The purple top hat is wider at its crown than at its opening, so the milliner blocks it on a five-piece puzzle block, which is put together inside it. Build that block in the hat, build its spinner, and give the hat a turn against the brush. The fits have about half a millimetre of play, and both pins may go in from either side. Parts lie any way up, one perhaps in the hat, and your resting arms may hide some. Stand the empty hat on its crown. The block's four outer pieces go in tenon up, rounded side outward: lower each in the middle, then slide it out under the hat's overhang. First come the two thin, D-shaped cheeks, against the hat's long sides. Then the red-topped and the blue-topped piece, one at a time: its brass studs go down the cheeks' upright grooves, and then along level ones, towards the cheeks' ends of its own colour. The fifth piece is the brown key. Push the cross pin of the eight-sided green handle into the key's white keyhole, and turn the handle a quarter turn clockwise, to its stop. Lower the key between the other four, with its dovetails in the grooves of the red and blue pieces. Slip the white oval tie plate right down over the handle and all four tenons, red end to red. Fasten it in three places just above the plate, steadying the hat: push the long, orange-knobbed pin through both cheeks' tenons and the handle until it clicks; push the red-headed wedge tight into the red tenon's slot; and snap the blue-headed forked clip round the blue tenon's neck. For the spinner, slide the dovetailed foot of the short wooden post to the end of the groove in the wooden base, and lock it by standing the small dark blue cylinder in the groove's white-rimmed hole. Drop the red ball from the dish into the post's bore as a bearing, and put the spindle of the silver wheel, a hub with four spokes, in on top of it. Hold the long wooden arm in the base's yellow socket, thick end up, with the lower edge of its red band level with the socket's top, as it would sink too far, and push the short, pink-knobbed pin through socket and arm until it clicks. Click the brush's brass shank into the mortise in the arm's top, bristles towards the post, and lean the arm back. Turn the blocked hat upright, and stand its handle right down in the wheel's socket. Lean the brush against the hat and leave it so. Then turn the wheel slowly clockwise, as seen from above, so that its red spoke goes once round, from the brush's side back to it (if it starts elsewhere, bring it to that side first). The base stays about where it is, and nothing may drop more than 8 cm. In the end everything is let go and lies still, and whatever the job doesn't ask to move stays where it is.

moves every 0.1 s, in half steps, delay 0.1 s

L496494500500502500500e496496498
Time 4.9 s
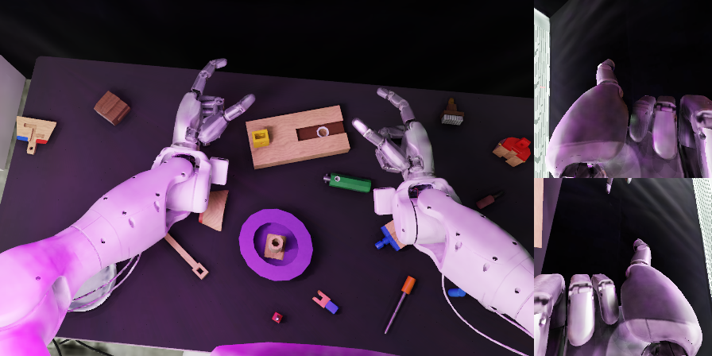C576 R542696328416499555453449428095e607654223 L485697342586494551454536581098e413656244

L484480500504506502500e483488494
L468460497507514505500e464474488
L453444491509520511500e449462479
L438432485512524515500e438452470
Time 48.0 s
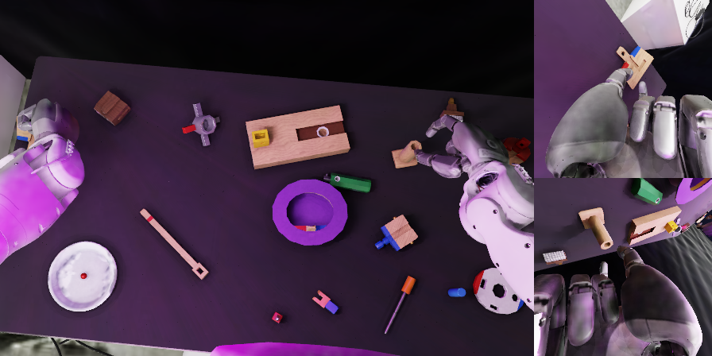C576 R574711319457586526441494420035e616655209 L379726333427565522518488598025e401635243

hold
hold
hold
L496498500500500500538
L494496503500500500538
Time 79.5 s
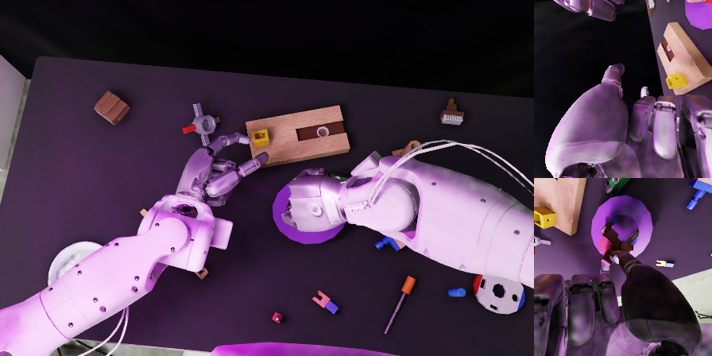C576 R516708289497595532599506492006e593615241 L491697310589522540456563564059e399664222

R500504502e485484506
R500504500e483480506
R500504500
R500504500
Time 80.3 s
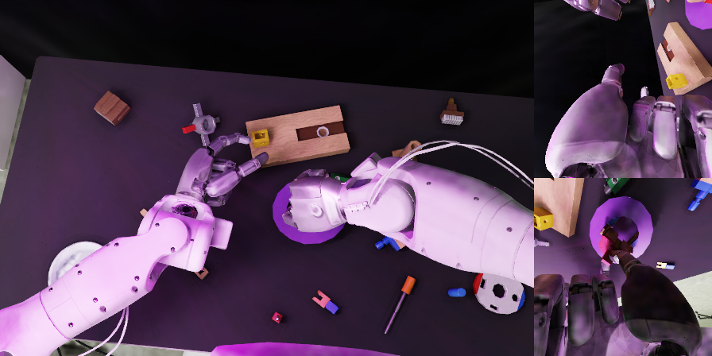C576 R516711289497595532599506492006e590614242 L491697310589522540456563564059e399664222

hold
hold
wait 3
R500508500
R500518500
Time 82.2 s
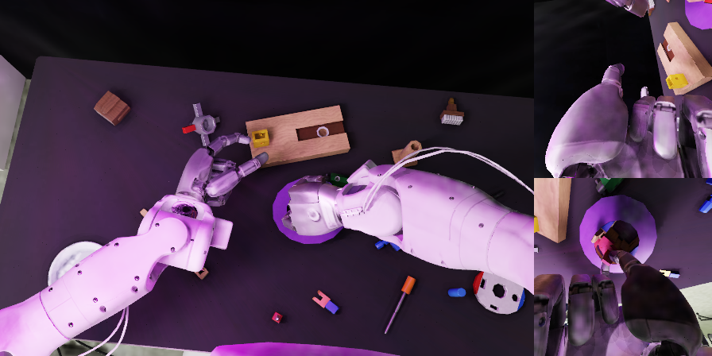C576 R516720289497595532599506492006e584616246 L491697310589522540456563564059e399664222

R500510498
R500506498
R500504500
R500506500
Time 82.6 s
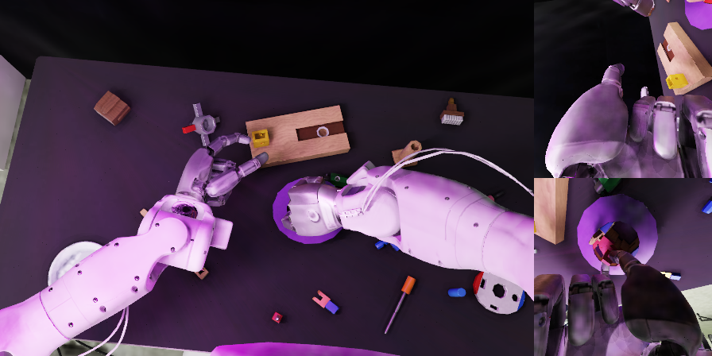C576 R516722289497595532599506492006e582616246 L491697310589522540456563564059e399664222

R496504498e485492506
R494502499e483490506
R492502499
R492500499
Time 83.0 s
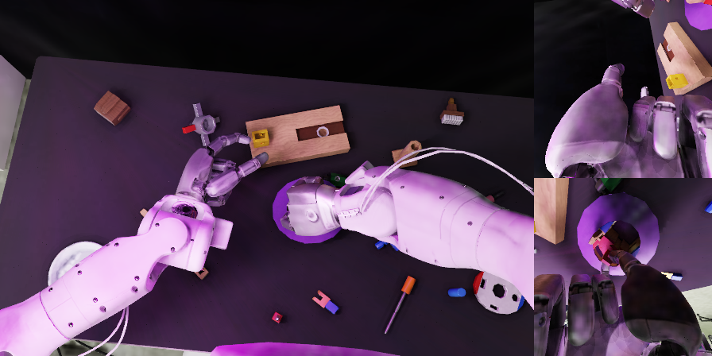C576 R515722289497595532599506492006e580615247 L491697310589522540456563564059e399664222

R492500497
R492502497
R492502499
R494502499
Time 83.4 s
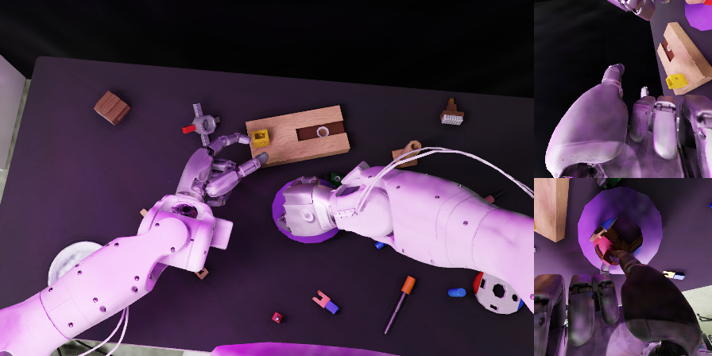C576 R514722289497595532599506492006e579615247 L491697310589522540456563564059e399664222

R494502499
R492500499e486494503
R492500497e486494503
R494502497
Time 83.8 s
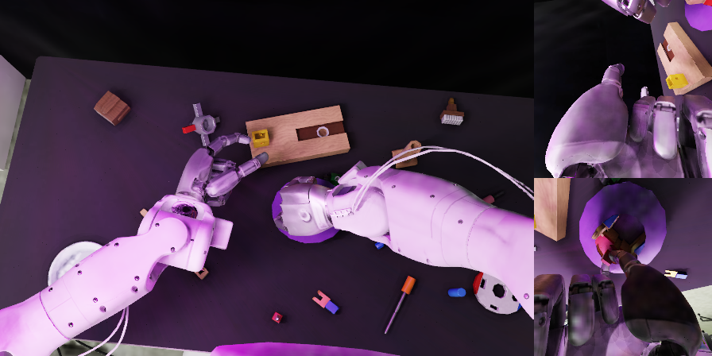C576 R512722289497595532599506492006e578615248 L491697310589522540456563564059e399664222

R494502499
R494502499
R492502499
R494500499
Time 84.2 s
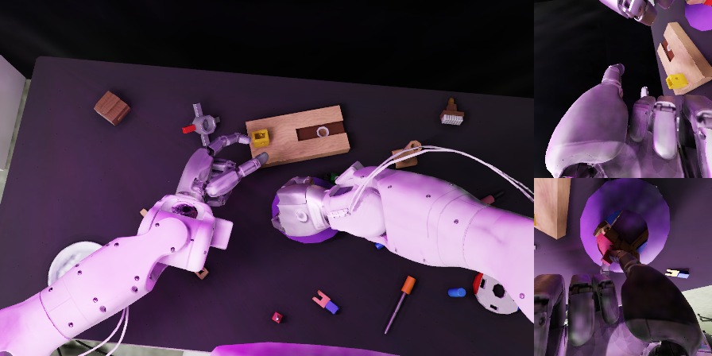C576 R511722289497595532599506492006e577615248 L491697310589522540456563564059e399664222

hold
hold
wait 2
R498502498500500500517
R498502498500500500517
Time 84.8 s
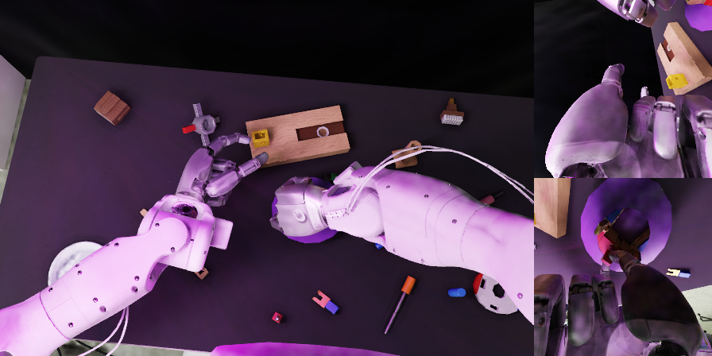C576 R511722289497595532599506492007e576615248 L491697310589522540456563564059e399664222

R498502498500500500512
hold
R500488500
R500476498
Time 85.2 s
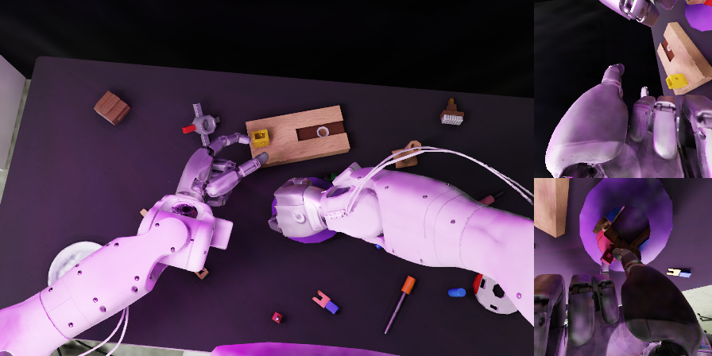C576 R510722289497595532600506492018e576615248 L491697310589522540456563564059e399664222

R502476498
R502476498
R502472498
R502472496
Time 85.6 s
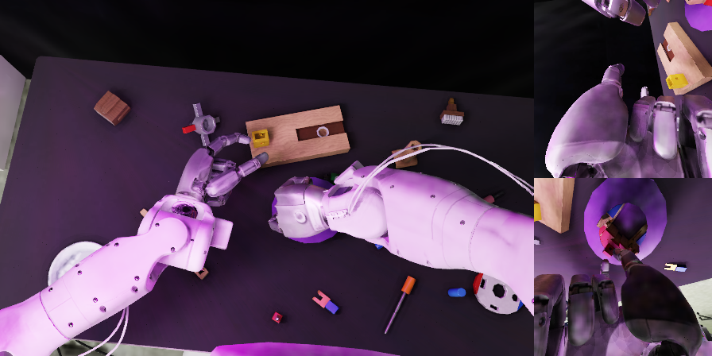C576 R510717288497595532600506492018e578611247 L491697310589522540456563564059e399664222

R502472496
R502474498
R500486500
R500496500
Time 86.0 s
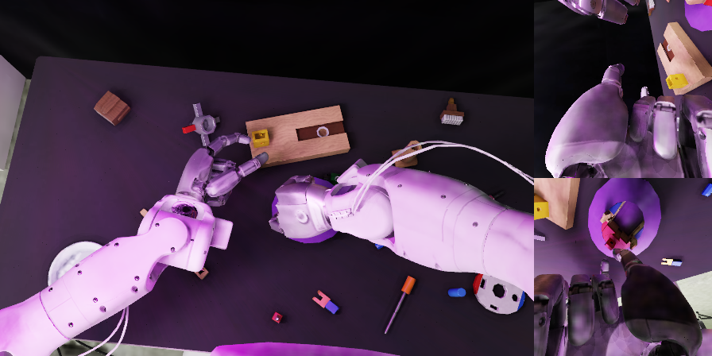C576 R511712287497595532600506492018e579607246 L491697310589522540456563564059e399664222

hold
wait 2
R513502505496506500500e510504497
R545510511486524503500e535514490
R588522513473544507500e566530479
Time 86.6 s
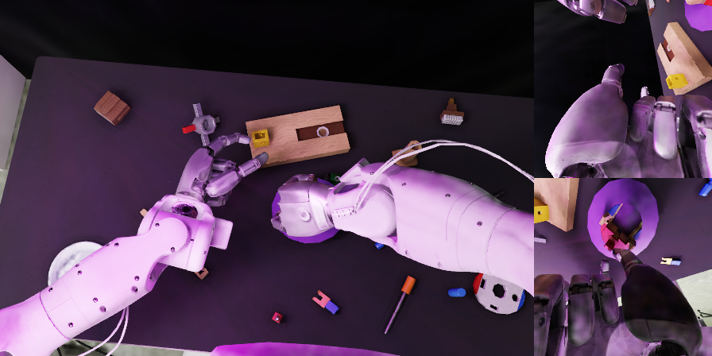C576 R513712288497596529599507487018e582608244 L491697310589522540456563564059e399664222

R623534507461560512500e589542466
R644540494454570517500e599550451
R650544478450572522500e600552437
R643542464452570525500e591550428
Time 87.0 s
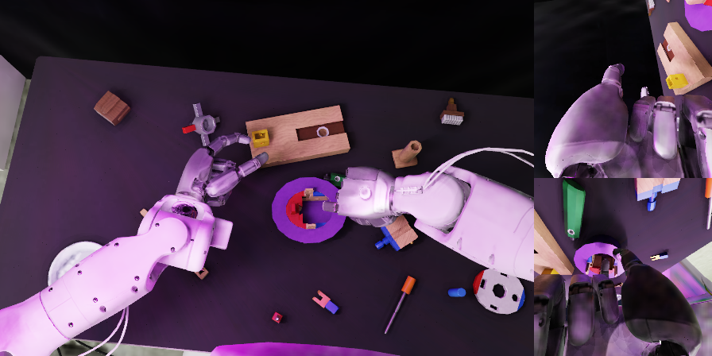C576 R543720287491600496578504437018e601617235 L491697310589522540456563564059e399664222

R626534458458562525500e577540427
R598524461470548521500e556530438
R559514473483528514500e532516460
R523506489492510505500e510506485
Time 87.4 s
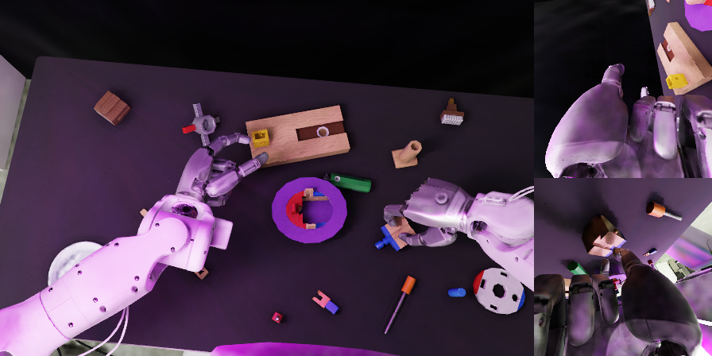C576 R563725279473594480552497415018e614624224 L491697310589522540456563564059e399664222

hold
hold
hold
hold
R498500498500500500540
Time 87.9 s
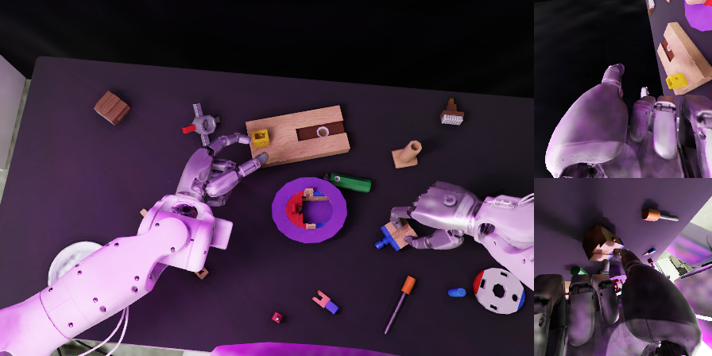C576 R565726279472594479550496414018e615625222 L491697310589522540456563564059e399664222

R498500498500500500540
R500500500500500500530
R502500500500500500512
R500500500500500500506
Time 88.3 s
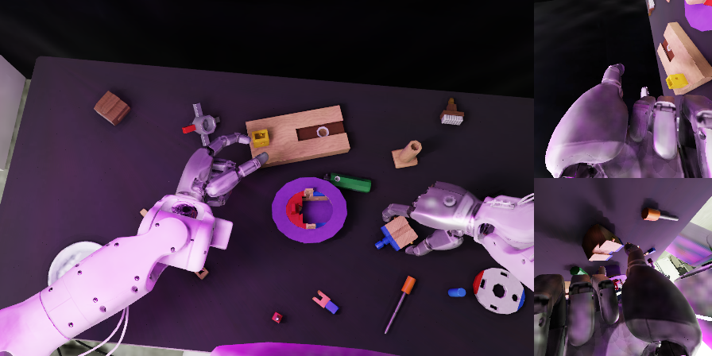C576 R564726279471594479550496414063e615625222 L491697310589522540456563564059e399664222

hold
R498512498
R496524498
R496520498
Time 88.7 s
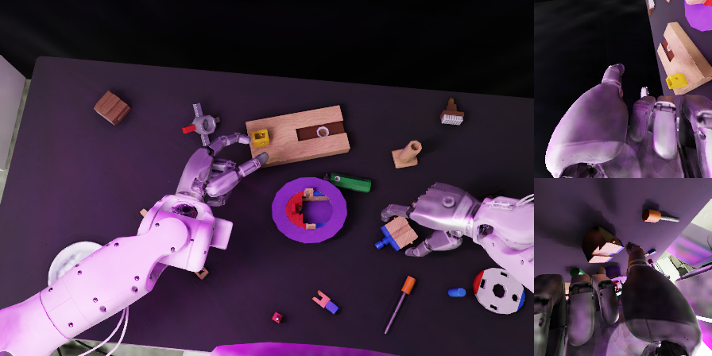C576 R564728278472594479550496414066e614626223 L491697310589522540456563564059e399664222

R496514498
R496516500
R498514500
R498510500
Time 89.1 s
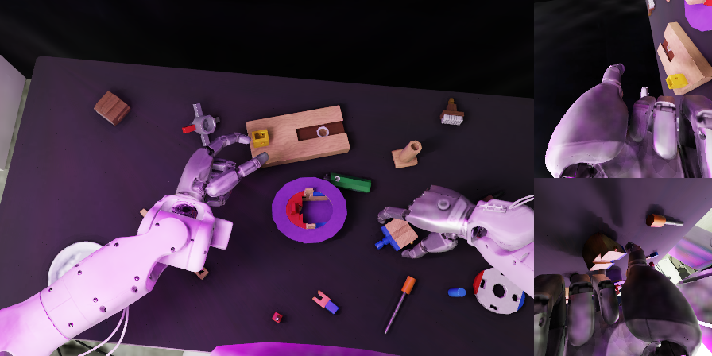C576 R564731278472594479550496414066e613628224 L491697310589522540456563564059e399664222

R498506500
R498506500
R498502500500500500460
R498500500500500500460
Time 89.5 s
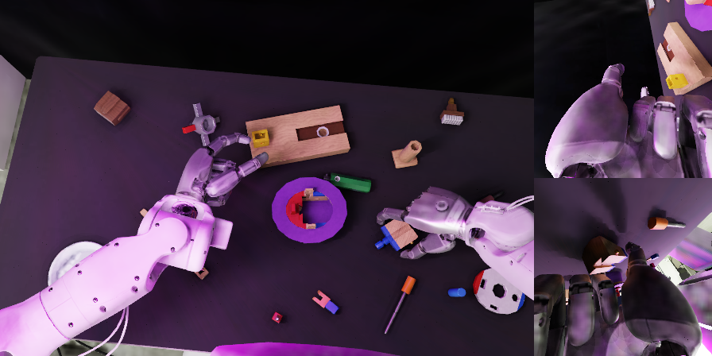C576 R563733278472594479550496414059e613629225 L491697310589522540456563564059e399664222

R500500500500500500460
R500500500500500500460
R500500500500500500460
R500492500
